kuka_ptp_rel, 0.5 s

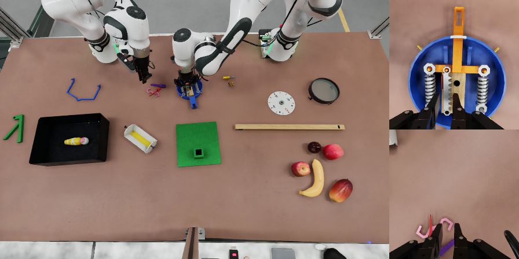R joints 24 -11 30 -162 -18 149 116, 239 -266 104, 17 -20 -97, -72 -70 1, 21. L joints -44 33 -23 -113 24 142 84, 255 -31 47, 2 0 -100, -24 97 -1, 22. Camera 819 26 939, -33 -2 -94, 0 100 -2

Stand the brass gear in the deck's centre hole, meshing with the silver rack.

R: GRIP(21.1)
L: PTP_REL {A1 -0.62, A2 -20.58, A3 0.01, A4 -23.40, A5 1.34, A6 1.20, A7 -16.06}
L: GRIP(21.8)
